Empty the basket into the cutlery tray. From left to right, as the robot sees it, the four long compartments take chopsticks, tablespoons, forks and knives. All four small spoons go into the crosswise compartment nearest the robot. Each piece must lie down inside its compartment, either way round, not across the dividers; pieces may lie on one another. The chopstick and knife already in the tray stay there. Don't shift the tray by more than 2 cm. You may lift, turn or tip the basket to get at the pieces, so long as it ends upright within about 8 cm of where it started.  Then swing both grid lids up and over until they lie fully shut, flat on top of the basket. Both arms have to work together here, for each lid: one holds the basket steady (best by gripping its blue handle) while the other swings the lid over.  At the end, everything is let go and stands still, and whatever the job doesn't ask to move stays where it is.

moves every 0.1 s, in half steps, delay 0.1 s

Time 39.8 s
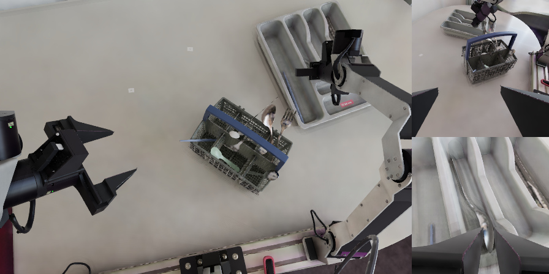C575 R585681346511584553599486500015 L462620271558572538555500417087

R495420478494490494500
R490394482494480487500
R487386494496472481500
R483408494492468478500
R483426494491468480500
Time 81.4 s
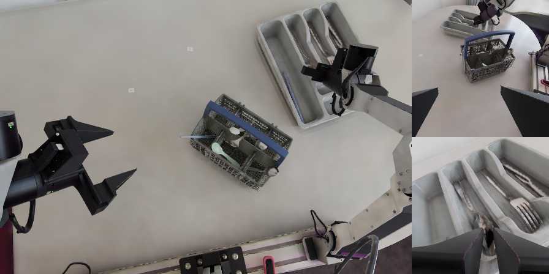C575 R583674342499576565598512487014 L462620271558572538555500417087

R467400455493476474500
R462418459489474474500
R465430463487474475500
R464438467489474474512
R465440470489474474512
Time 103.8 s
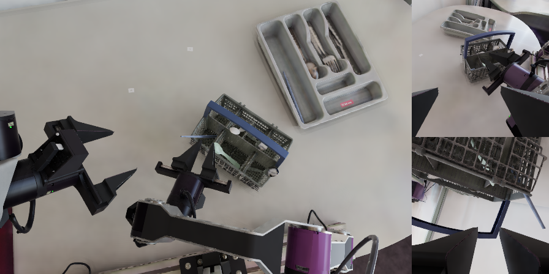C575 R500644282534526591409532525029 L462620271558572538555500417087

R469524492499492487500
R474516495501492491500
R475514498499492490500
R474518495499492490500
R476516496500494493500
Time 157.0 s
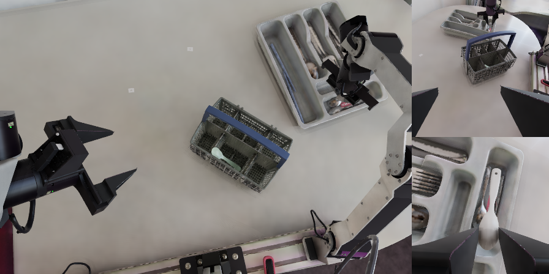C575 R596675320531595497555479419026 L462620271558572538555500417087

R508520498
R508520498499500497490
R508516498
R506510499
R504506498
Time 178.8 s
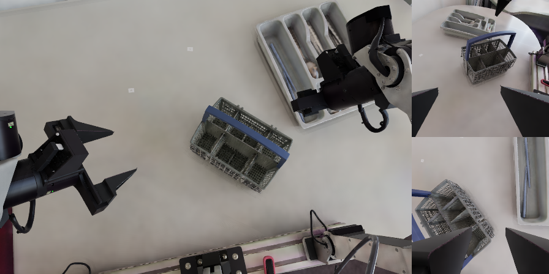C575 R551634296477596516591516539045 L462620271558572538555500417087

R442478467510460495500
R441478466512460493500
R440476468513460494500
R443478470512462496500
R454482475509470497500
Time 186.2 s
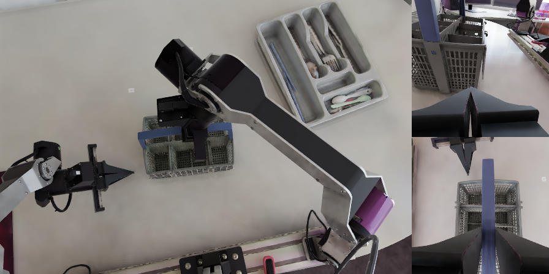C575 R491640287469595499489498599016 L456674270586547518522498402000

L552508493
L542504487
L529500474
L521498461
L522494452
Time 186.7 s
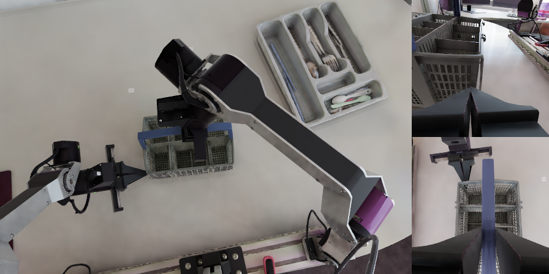C575 R491640287469595498488498599016 L464675267586547518521499402000

L526488448
L526470445
L523454446
L517436459
L511426469
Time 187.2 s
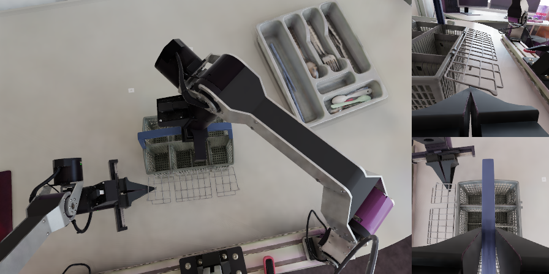C575 R490640287469595498488498599016 L469666256587547517520498402000

L504422498
L501418520
L499434549
L498450563
L498474544
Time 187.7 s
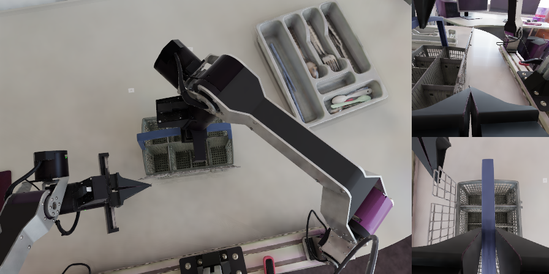C575 R490640286469595498488498599016 L469650262586547518520501402000

L498502547
L497518560
L497518548
L496530536
L497544531
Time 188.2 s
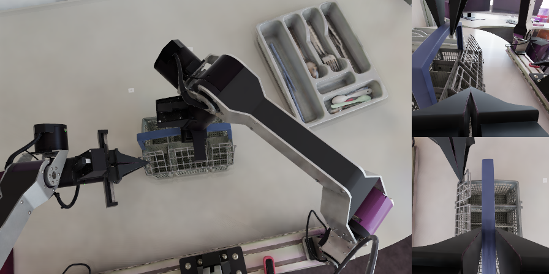C575 R490640286469595498488498599016 L468652272586547518520500402000

L498546525
L499542513
L498534506
L498532503
L498524499
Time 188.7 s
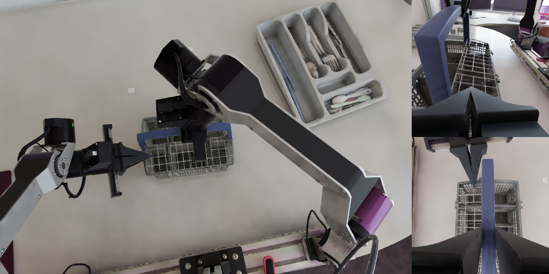C575 R490640286469595498488498599016 L467660277586547518520501402000

L499514497
L499508497
L499506497
L482488495
L463472495
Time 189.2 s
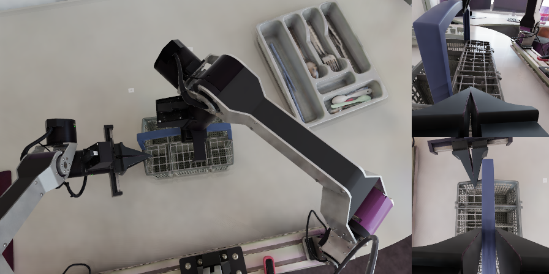C575 R490640286469595498488498599016 L466660276587547517519500402000

L439474506
L427486513
L445498512
L457516527497498498500
L458526542
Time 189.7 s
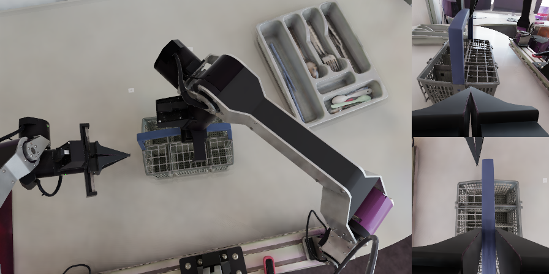C575 R490640286469595498488498599016 L454657278587547517519502402000

L465528539497500498500
L481534545495502497500
L496538550498506496500
L501542550498506496500
L504528531498504496500
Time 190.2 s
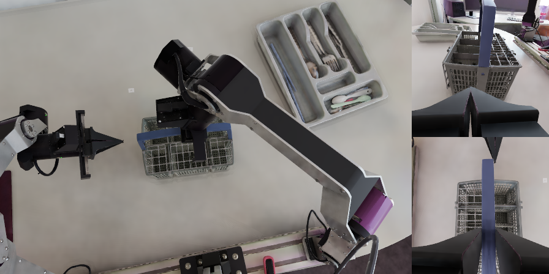C575 R490640286469595498488498599016 L448665289588545516517501401000

L505522525
L505518525499504497500
L507516526
L506518520
L506514516
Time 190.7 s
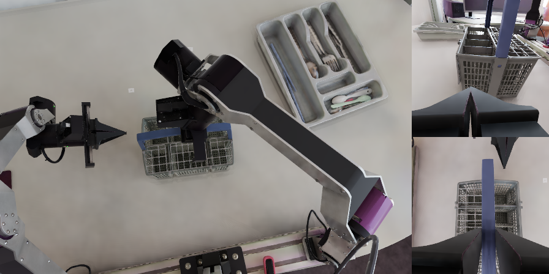C575 R490640286469595498488498599016 L448669295589544514515501401000

L505512515498504499500
L506510513
L506510513
L506510513499502497500
L506506509
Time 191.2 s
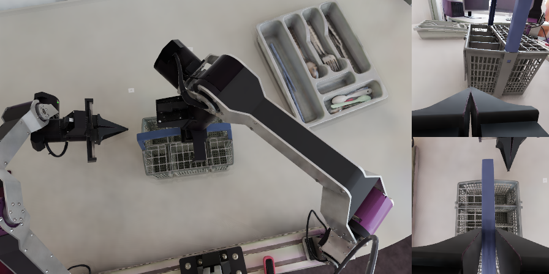C575 R490640286469595498488498599016 L448671298589543513514501401000

L505504503
L504500500
L506500499
L506500499
L506500499
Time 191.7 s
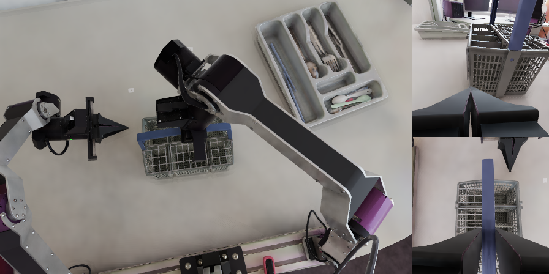C575 R490640286469595498488498599016 L448672299590543513514500401000

L506500499
hold
hold
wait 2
L522508500
L543516499500498500500
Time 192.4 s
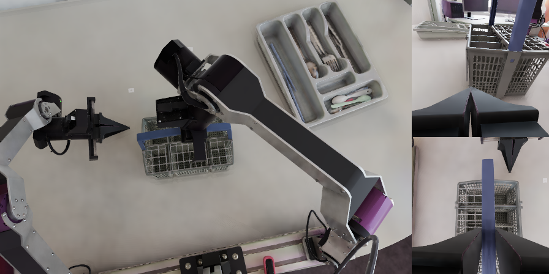C575 R490640286469595498488498599016 L450672299590542513514500401000

L554516494
L552510493
L534502506
L524498515
L512494529
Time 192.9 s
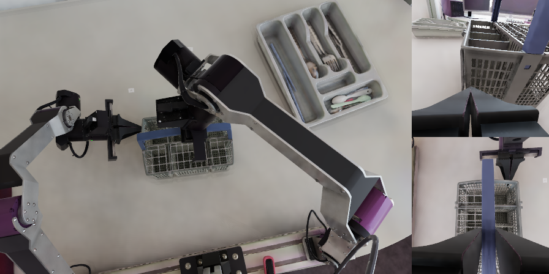C575 R490640286469595498488498599016 L460676300590542512514498401000

L507494540
L512486548
L512482551
L510462551
L508448550
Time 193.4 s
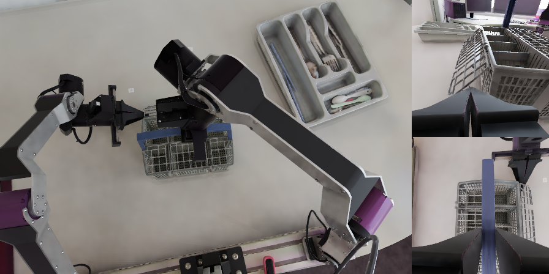C575 R490640286469595498488498599016 L462671310590542513514499401000

L503432535
L501424520
L500422493
L502422475
L505434451
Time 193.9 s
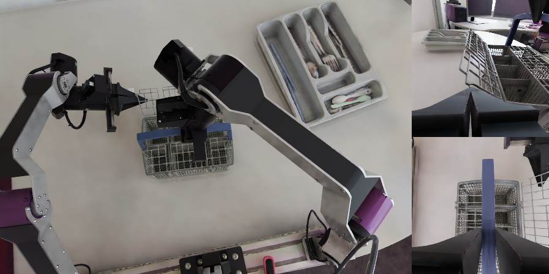C575 R490640286469595498488498599016 L463656313590542512514499401000

L507454433
L505476451
L505498451
L506514439
L505514451
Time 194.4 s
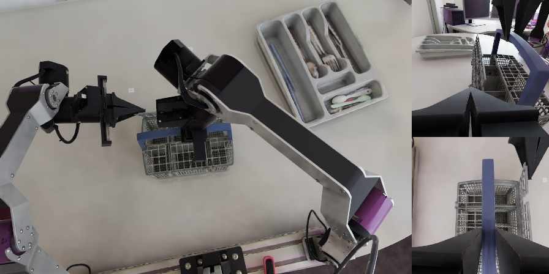C575 R490640286469595498488498599016 L464653300590542513514500401000

L504522464
L501532472
L500538474
L499534483
L497526491
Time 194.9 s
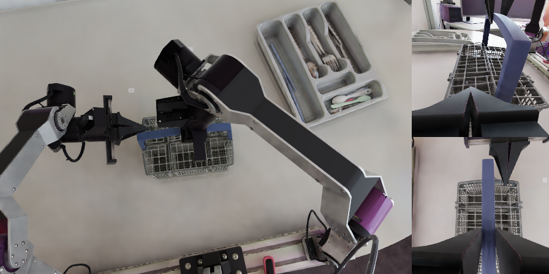C575 R490640286469595498488498599016 L465659293590542512514499401000

L497526493
L498518496
L496514495
L496514495
L496514495
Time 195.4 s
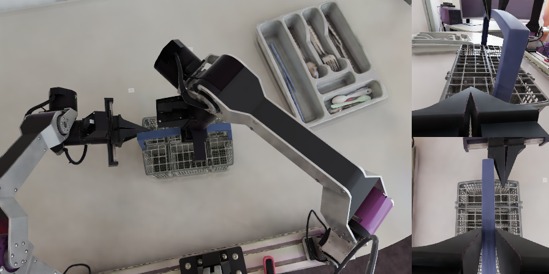C575 R490640286469595498488498599016 L465660293591540513514501401000

L470496488
L444476483
L436478485493494503500
L447484494500494500500
L459492493
L467494495
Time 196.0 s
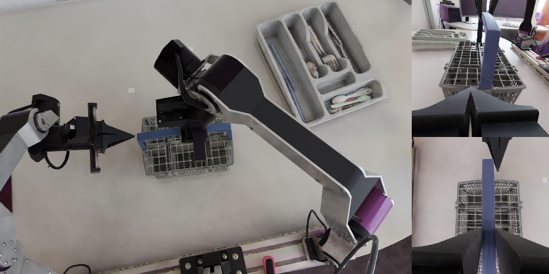C575 R490640286469595498488498599016 L455658288590542512514500401000

L473496497
L478496498
L479496499
L479496499
L481496500
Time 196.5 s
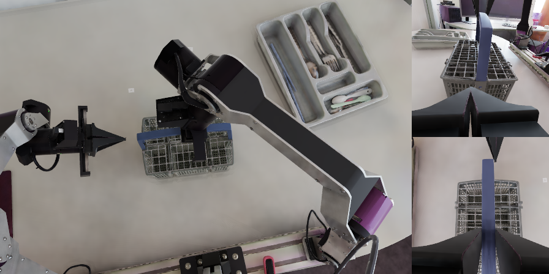C575 R490640286469595498488498599016 L451657287590542513514499401000

L481496500
L486496500
L491496503
L495496504
L495496504
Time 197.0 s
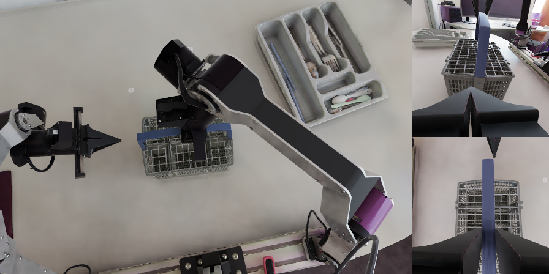C575 R490640286469595498488498599016 L448657287590542513515499401000

L496498502
L496496502
L496498502
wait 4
R500500500502498501530
R500500500500498500530
R500498500500500500524
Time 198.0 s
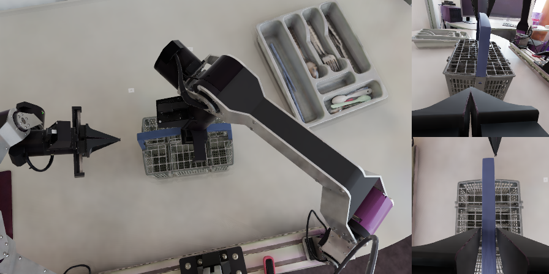C575 R490642286470595497488499599040 L448657287590542513515500401000

R499488502502500504505
R499488502
R500490500
R500494500
R512464500502500504500
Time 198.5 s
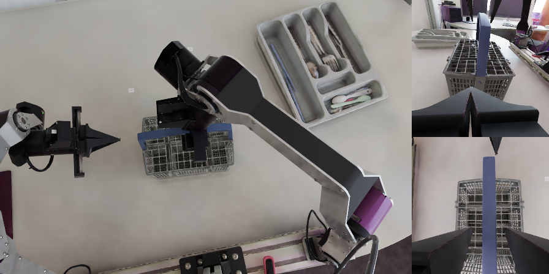C575 R490641286469595498488499599045 L448657287590542513515500401000

R523432501504500505500
R531410503507500507500
R528404504508500510500
R518440502503502507500
R505474503
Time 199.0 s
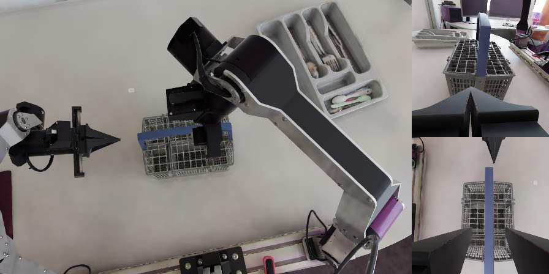C575 R496625286466594501488494599045 L448657287590542513515500401000

hold
hold
hold
hold
hold
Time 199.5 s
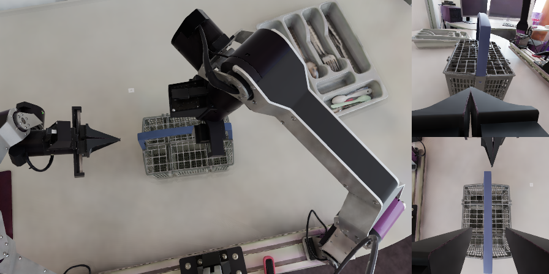C575 R496624286466594501488494599045 L448657287590542513515500401000

hold
hold
hold
hold
hold
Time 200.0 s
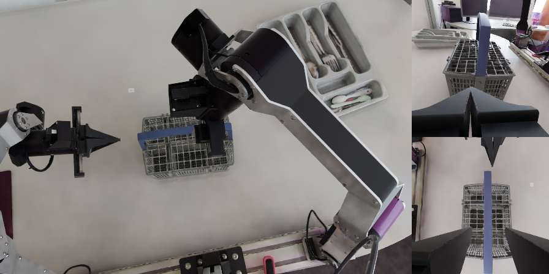C575 R496624286466594501488495599045 L448657287590542513515500401000

hold
hold
hold
hold
hold
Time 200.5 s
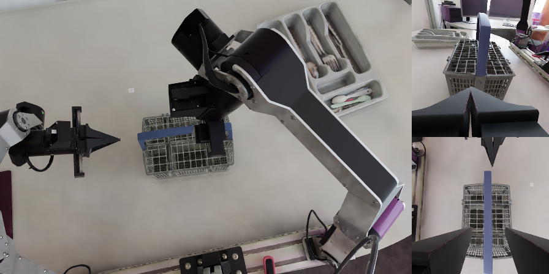C575 R496624286466594501488495599045 L448657287590542513515500401000

hold
hold
hold
